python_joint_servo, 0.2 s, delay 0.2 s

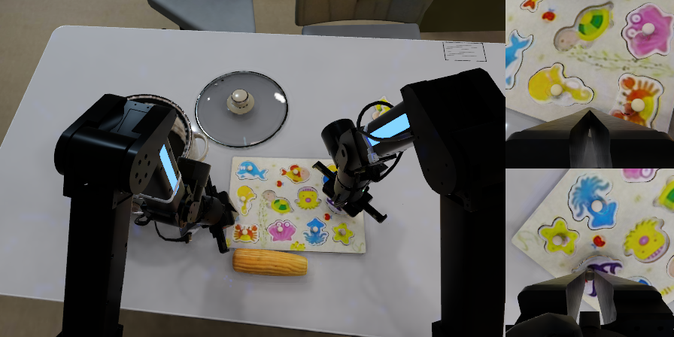R joints 18 128 62 -21 5 64, 321 -149 38, 0 -3 -100, 75 66 -2, 11. L joints -17 135 45 25 24 -124, 315 83 20, 22 -46 -86, -96 -25 -11, 0. Camera -1 0 850, 46 5 -89, -1 -100 -6
right.servo_j([0.316, 2.233, 1.081, -0.366, 0.092, 1.121])
right.gripper.move(0.011)
left.servo_j([-0.294, 2.352, 0.778, 0.445, 0.421, -2.167])
left.gripper.move(0.000)

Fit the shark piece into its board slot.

right.servo_j([0.313, 2.247, 1.090, -0.364, 0.098, 1.117])
right.gripper.move(0.000)
left.servo_j([-0.295, 2.363, 0.771, 0.403, 0.372, -2.167])
